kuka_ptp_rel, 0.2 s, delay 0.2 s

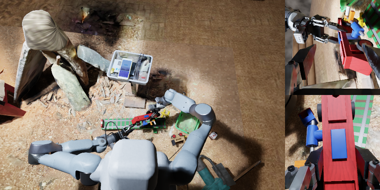R joints 17 59 -92 66 54 11 -62, 406 -57 223, -38 59 -71, 91 35 -20, 44. L joints 29 -19 69 -120 38 12 -21, 302 40 303, 54 -77 -34, -33 17 -93, 69. Camera 25 -30 1568, 40 1 -92, 3 -100 0

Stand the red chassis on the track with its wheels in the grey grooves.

R: PTP_REL {A1 -1.05, A2 1.17, A3 -0.24, A4 3.50, A5 -0.82, A6 -5.55, A7 8.73}
R: GRIP(0.0)
L: GRIP(70.2)
